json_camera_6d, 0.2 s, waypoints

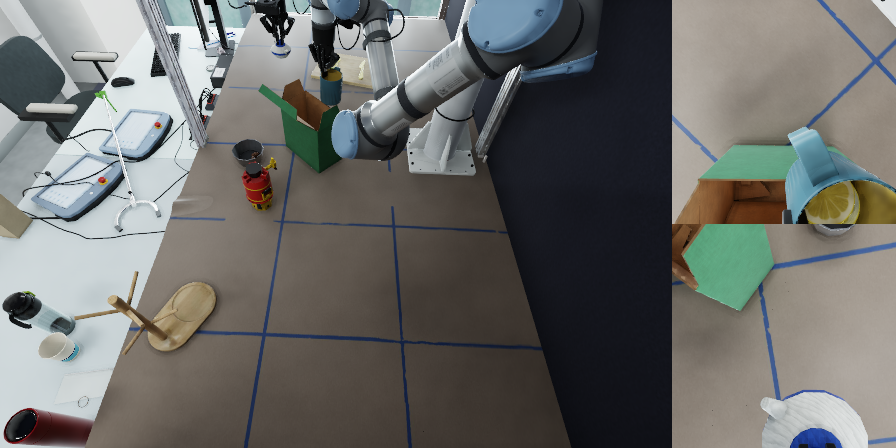R -218 -713 1338, -1 57 82, -98 -17 11, 15. L -41 -528 1200, -2 58 81, 69 60 -41, 6. Camera 1008, 1 -57 -82
{"right": {"position": [-0.218, -0.713, 1.338], "rotation": [-0.198, 0.801, -0.565, -0.980, -0.165, 0.109], "gripper": 0.015}, "left": {"position": [-0.041, -0.528, 1.200], "rotation": [0.725, -0.552, 0.413, 0.689, 0.595, -0.414], "gripper": 0.006}}

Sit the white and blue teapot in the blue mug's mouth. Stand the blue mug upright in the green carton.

{"right": {"position": [-0.190, -0.672, 1.279], "rotation": [0.117, 0.814, -0.569, -0.993, 0.092, -0.072], "gripper": 0.000}, "left": {"position": [-0.083, -0.476, 1.164], "rotation": [0.732, -0.546, 0.408, 0.681, 0.601, -0.417], "gripper": 0.000}}
